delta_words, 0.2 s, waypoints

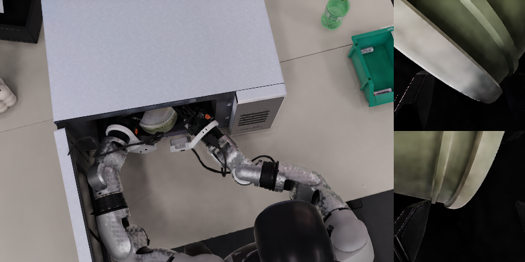R -47 1088 406, -66 -10 74, -19 -93 -30, 82. L -142 1108 410, 22 31 93, -71 70 -6, 62. Camera 1270, 0 96 29, 100 0 0

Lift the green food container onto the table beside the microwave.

R left 12 up 5 near 21 ccw 5 tipleft 1 close 1 L right 28 up 14 near 2 tipaway 3 cw 5 tipright 3 close 2
